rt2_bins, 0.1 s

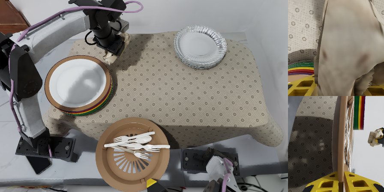R -93 -96 60, 78 53 -31, 26 18 95, 6. L 362 84 149, 21 -10 -97, -41 -91 1, 31. Camera -113 -76 784, 42 4 -91, 9 -100 0

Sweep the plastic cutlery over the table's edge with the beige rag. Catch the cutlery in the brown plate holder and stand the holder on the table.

0 139 129 127 129 127 119 255 134 130 123 128 128 137 255
